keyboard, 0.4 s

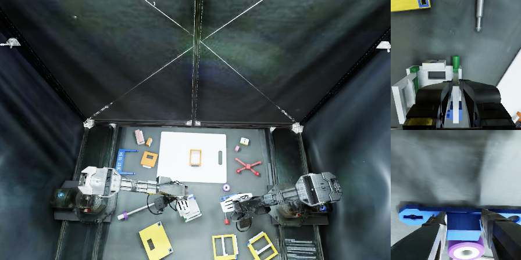R 213 1234 197, -6 97 25, -96 2 -29, 26. L -39 1188 181, -6 100 -2, -38 -1 92, 9. Camera 1254, 2 91 42, 100 -3 0

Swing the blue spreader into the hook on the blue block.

R> a1 r5 s1 j1 x26 L> d3 r1 s1 l1 x9
